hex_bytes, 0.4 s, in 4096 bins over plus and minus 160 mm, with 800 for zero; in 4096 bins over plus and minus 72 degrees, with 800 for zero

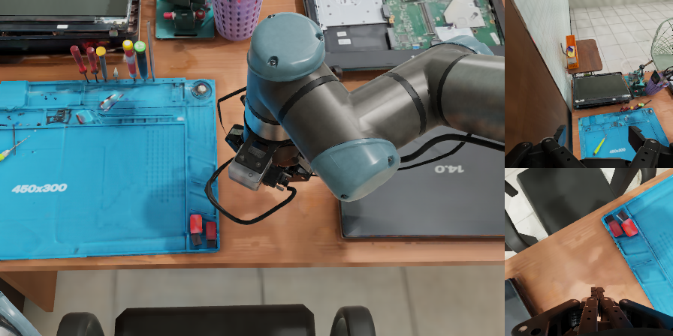R 50 793 363, -1 100 0, -88 -1 47, 3. L -404 376 376, 3 83 56, 100 3 -9, 88. Camera 835, 3 90 43, 100 -4 0

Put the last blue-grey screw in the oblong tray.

929D637F57C077F7AAFFF800800800800800800000
